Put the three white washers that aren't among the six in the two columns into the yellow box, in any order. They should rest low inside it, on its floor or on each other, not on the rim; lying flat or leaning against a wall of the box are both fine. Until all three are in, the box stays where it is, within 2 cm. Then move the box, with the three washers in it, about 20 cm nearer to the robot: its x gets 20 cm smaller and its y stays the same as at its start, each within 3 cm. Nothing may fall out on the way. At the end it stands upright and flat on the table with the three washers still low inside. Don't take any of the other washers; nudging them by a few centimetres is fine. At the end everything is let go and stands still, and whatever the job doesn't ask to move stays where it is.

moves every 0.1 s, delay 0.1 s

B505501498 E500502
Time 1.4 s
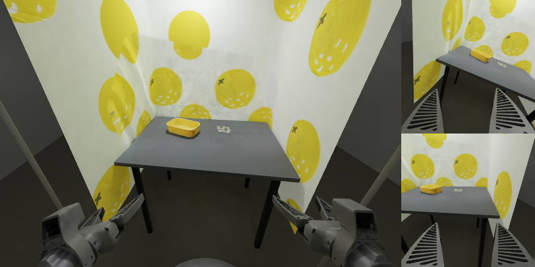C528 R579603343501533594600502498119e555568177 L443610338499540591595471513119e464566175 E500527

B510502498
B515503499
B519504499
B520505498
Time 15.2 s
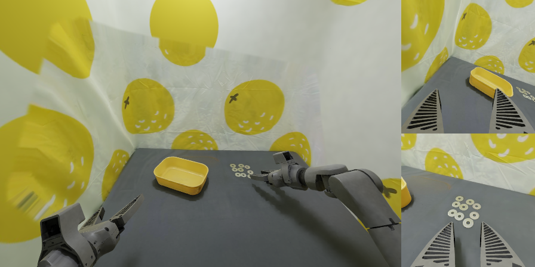C528 R571628405467560573592502540058e594595261 L442602338500540591595471513119e461558175 E500527

R497502507499497499500e508495509
R501502508
R500501507
R497503505500498500500
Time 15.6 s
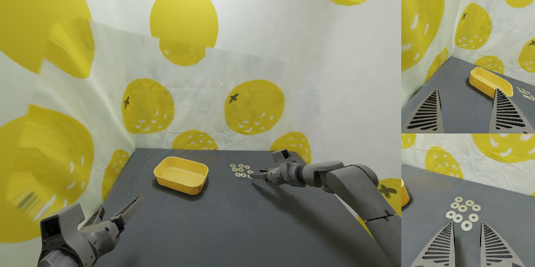C528 R571628408466561572591501542058e595594264 L442602338500540591595471513119e461558175 E500527

R497502505
R498502505499498499500
R498501503
hold
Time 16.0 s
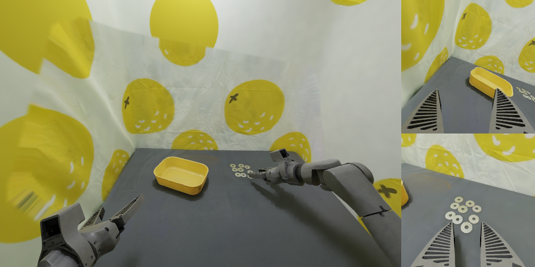C528 R570630410465561571590501544058e596593266 L442602338500540591595471513119e461558175 E500527

R499502499
R499502498
R499501499
hold
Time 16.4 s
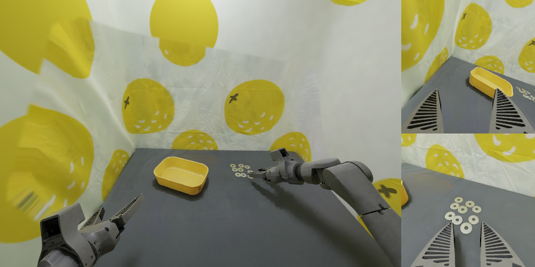C528 R570629410465562570590501544058e596593267 L442602338500540591595471513119e461558175 E500527

hold
R497506503500500500495
R495510506500500500495
R495507508501500501493
R498504509502500500492
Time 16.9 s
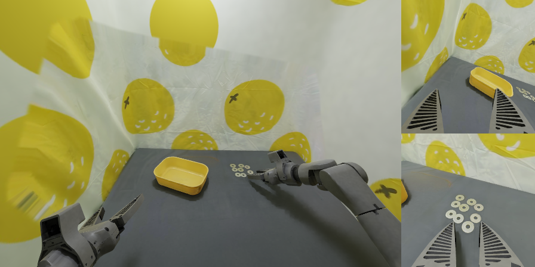C528 R569633411464563569590502545052e595593268 L442602338500540591595471513119e461558175 E500527

R498504508501500500492
R498503507
R499501506
R498502506
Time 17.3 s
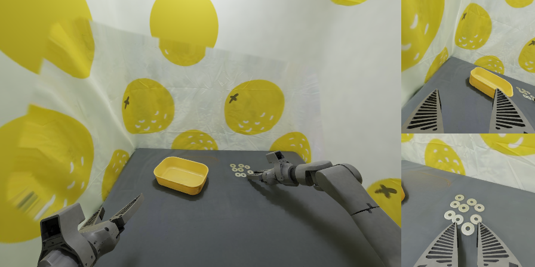C528 R568635413464562569589502545043e594593269 L442602338500540591595471513119e461558175 E500527

R499501505
R500500504
R501501503
R501502503
